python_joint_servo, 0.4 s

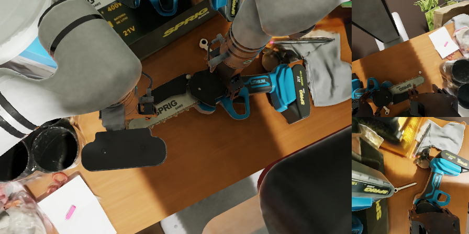R joints 61 97 -137 -89 -115 -81 -23, 283 -69 88, 1 9 -100, -100 -9 -2, 60. L joints -64 -86 132 98 105 91 -56, 278 118 153, 0 0 -100, 37 93 0, 54. Camera 139 98 763, 17 -8 -98, -44 -90 0
right.servo_j([1.060, 1.687, -2.398, -1.547, -1.999, -1.406, -0.394])
right.gripper.move(0.060)
left.servo_j([-1.119, -1.497, 2.303, 1.717, 1.832, 1.592, -0.979])
left.gripper.move(0.054)

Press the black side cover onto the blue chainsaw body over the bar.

right.servo_j([1.053, 1.697, -2.406, -1.533, -2.007, -1.392, -0.403])
right.gripper.move(0.019)
